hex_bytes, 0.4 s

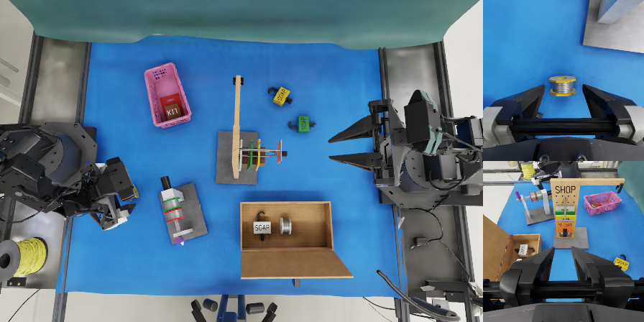R 185 524 125, -90 43 1, 1 0 100, 25. L -288 736 56, 31 94 15, 43 0 -90, 59. Camera 771, 1 98 19, 100 -1 0

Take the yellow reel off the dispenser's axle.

800800800800800800A1E80080086880080080014B
